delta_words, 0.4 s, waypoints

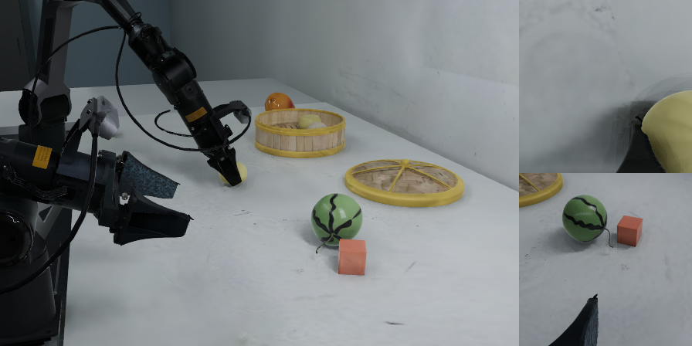R -102 229 546, 89 37 26, 27 3 -96, 100. L -53 337 952, 44 89 11, 23 1 -97, 45. Camera 356, 0 33 94, 100 0 0

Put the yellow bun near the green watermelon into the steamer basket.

R right 0 tipaway 0 L right 12 up 65 away 23 tipaway 0 close 45
